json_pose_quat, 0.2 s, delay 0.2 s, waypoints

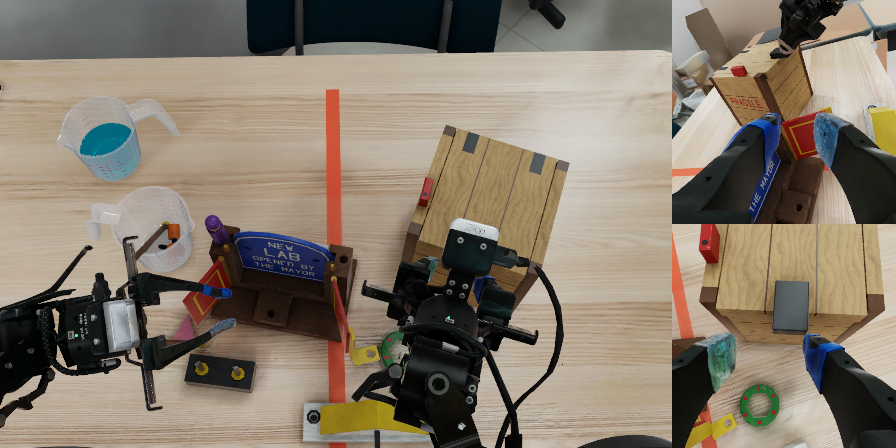R 270 -124 176, 74 -23 -63, -30 -95 1, 42. L 222 106 201, 19 -98 -5, -93 -17 -32, 22. Camera 1 2 865, 43 0 -90, 0 -100 0
{"right": {"position": [0.270, -0.124, 0.176], "rotation": [0.068, 0.893, -0.135, 0.423], "gripper": 0.042}, "left": {"position": [0.222, 0.106, 0.201], "rotation": [0.344, 0.477, -0.546, 0.597], "gripper": 0.022}}

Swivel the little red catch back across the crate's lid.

{"right": {"position": [0.323, -0.103, 0.199], "rotation": [0.048, 0.908, -0.105, 0.403], "gripper": 0.000}, "left": {"rotation": [0.343, 0.478, -0.546, 0.596], "gripper": 0.023}}
